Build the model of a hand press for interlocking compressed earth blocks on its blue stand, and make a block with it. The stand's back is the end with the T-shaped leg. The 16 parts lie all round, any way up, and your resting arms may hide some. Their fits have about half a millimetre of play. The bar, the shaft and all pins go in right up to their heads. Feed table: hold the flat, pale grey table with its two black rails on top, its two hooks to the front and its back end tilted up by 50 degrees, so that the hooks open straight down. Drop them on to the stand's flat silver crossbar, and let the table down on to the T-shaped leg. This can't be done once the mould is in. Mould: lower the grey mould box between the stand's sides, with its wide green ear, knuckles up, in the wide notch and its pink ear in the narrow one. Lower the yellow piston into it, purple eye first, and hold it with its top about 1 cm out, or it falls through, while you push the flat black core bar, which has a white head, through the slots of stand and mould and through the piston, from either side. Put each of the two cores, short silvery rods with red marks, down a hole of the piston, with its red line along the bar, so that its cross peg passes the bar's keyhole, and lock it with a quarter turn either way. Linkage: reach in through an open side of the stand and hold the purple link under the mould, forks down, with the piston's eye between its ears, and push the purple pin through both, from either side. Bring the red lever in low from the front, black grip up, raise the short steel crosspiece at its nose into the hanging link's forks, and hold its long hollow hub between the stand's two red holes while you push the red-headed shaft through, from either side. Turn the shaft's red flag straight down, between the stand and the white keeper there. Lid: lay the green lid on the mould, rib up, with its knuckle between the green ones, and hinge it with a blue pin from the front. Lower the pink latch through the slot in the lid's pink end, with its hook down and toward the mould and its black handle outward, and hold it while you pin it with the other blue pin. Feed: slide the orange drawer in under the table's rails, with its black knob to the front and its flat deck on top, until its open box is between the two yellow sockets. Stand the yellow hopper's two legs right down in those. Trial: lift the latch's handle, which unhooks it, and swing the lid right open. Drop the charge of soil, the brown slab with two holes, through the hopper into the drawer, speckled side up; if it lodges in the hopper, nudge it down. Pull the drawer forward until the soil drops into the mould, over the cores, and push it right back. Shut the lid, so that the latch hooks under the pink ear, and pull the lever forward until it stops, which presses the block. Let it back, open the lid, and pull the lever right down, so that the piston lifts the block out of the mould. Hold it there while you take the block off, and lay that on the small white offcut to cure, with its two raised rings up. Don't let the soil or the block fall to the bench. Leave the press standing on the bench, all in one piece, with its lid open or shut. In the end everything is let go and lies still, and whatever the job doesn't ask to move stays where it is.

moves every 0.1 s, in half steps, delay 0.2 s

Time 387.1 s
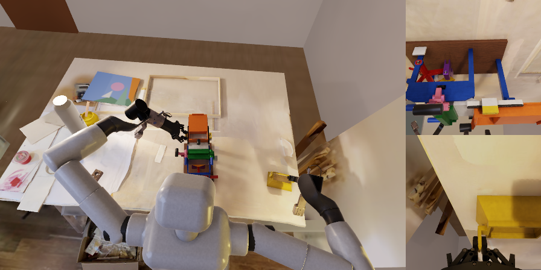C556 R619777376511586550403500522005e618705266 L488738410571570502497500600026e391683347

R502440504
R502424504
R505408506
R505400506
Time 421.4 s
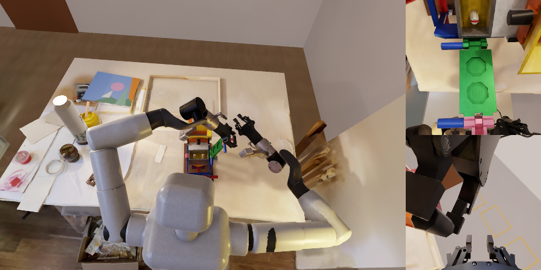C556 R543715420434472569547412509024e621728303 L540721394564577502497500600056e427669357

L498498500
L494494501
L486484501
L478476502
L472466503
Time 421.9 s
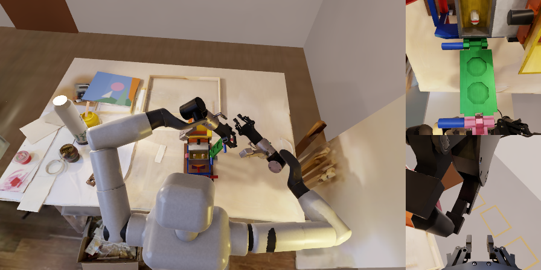C556 R543715420434472569547412509024e621728303 L539720394564577502497500600056e427669356

L468462501
L474468502
L480478502
L490488501
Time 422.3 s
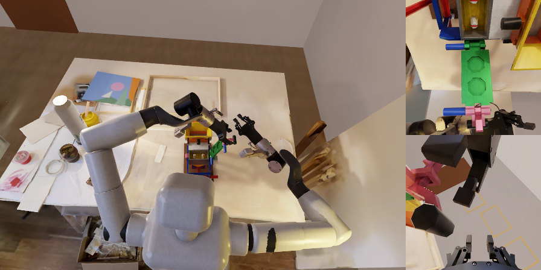C556 R543715420434472569547412509024e621728303 L535714394564577502497500600056e424667354

L494494503
hold
hold
hold
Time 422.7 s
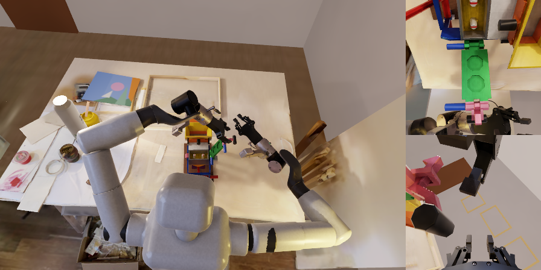C556 R543715420434472569547412509024e621728303 L533712394564577502497500600056e422666353

hold
L492474479502504496500e479496490
L477422428505514484500e439494469
L463384381510524475500e407494450
L464400391510522479500e420498455
L481452444505512489500e462500477
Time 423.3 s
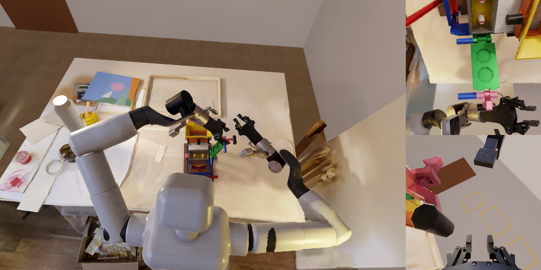C556 R543715420434472569547412509024e621728303 L530703385569572499503498600056e416666350

L497490484
L502502496
hold
hold
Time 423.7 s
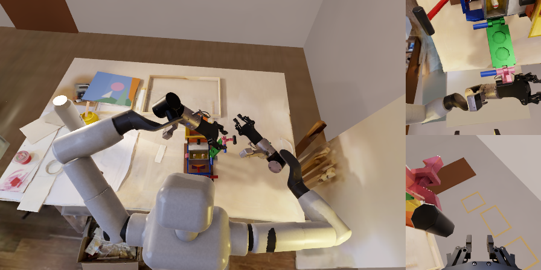C556 R543715420434472569547412509024e621728303 L526693375574567497510494599056e407666345

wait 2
L494502505e496502500
L482502518500496498500e484512501
L463502537499490494500e466526503
L443508555497486492500e450540503
L422514569495482490500e438554500
L401524579495478488500e427568495
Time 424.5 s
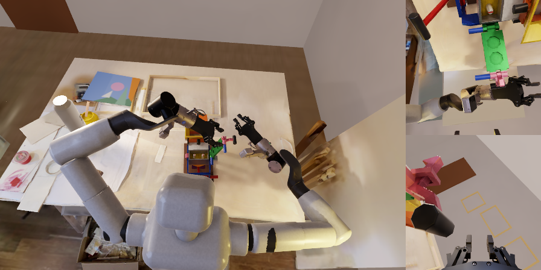C556 R543715420434472569547412509024e621728303 L522694380576565500506494600056e403669345

L383538587495474488500e420580483
L366554591493468489500e417588471
L347572586491464491500e418594457
L329590580489460495500e420596441
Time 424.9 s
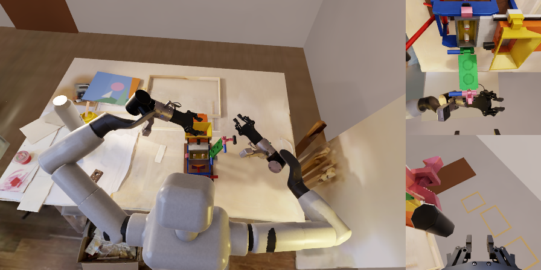C556 R543715420434472569547412509024e621728303 L504698394579561509492495600056e391680344

L317606567488456497500e429596424
L308618548486454499500e437590407
L299630524484452503500e448582392
L297636500485452507500e459572381
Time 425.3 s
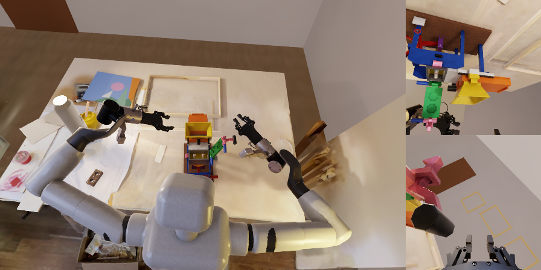C556 R543715420434472569547412509024e621728303 L466718412575559530461502592056e374701330

L299638476483452512500e472558374
L305634452481454514500e486542373
L313624431481456516500e499528374
L327612413480458518500e509516379
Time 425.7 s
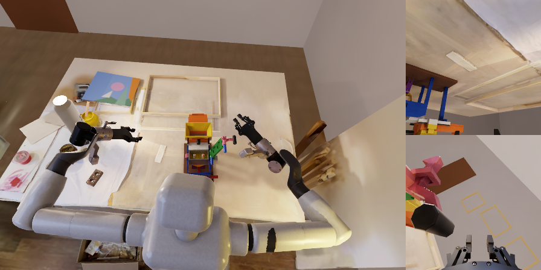C556 R543715420434472569547412509024e621728303 L425745412557568546433507574056e367714307

L345594404480462518500e516504390
L365576402482468518500e521496402
L387560406484472518500e525490417
L412546418487478513500e522488434
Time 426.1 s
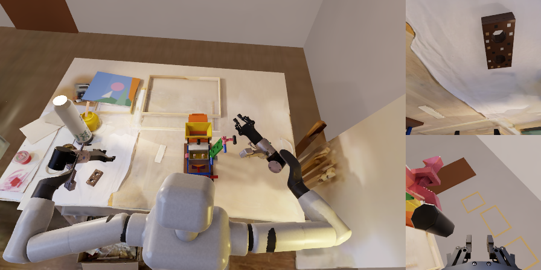C556 R543715420434472569547412509024e621728303 L392766396534580550414505551056e368717285

L436530438491484511500e518490452
L462516461495490507500e512494473
L487506485e505496489
L496502496
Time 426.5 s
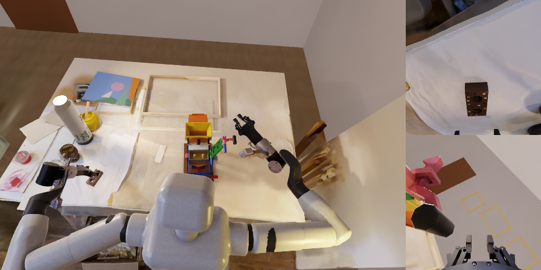C556 R543715420434472569547412509024e621728303 L376774382520586547408500539056e372715273

hold
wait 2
L500506502
L503512506
L507520511498500498500
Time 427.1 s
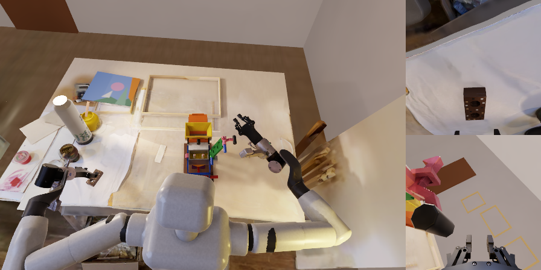C556 R543715420434472569547412509024e621728303 L374774380518587547407500537056e372715271

L507524515
L505526516
L505518510e493488515
L505518510e493486517
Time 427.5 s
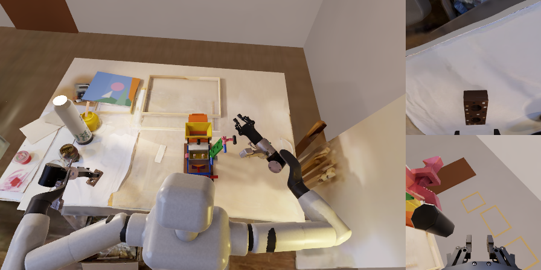C556 R543715420434472569547412509024e621728303 L375778382519587546407500537056e371715274

L503524510498502500500
L505526512
L505526512
L503524512
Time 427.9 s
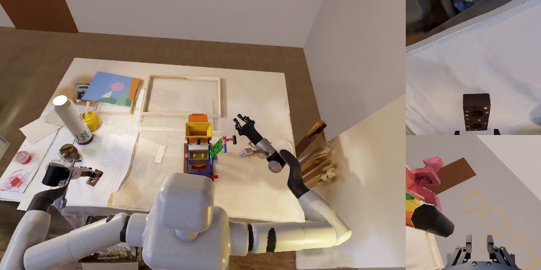C556 R543715420434472569547412509024e621728303 L377782385519587546407501538056e370714276

L503518510498500500494
L503512508498500500494
L500506504500500500495
hold
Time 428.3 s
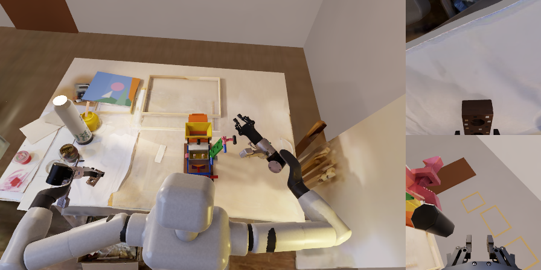C556 R543715420434472569547412509024e621728303 L377786386519587545408501538053e369714279

L498500502500500500477
L498500500500498500478
L498500500500500500485
L500500500500500500490
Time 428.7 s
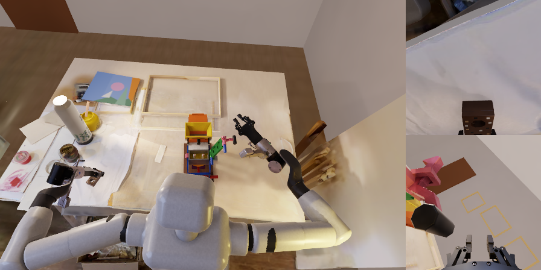C556 R543715420434472569547412509024e621728303 L378786387519587545408501538041e369714279

L500500500500500500490
L498500500500500500490
L500496500
L500494500
L498478502
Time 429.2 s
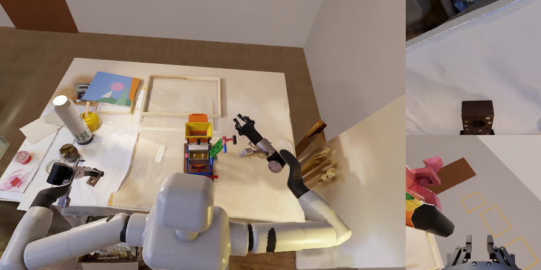C556 R543715420434472569547412509024e621728303 L378786387520587545408501538039e369714279

L498464500
L498442502
L498426502
L498410504
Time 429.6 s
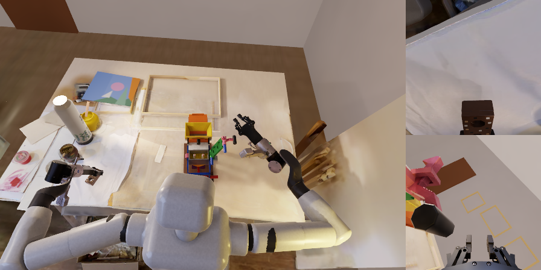C556 R543715420434472569547412509024e621728303 L378782386520588544408502538039e369714279

L498404504
L496410504e500478502
L496420504e499472506
L496446502
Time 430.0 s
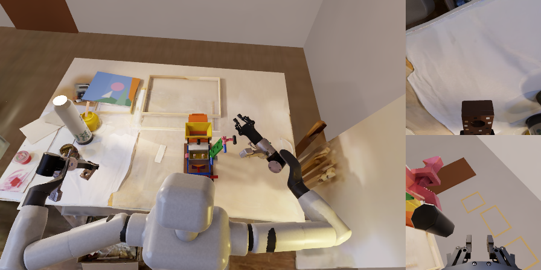C556 R543715420434472569547412509024e621728303 L378764386520587544408502538039e369713279

L498464502
L498484502
L498494502
hold
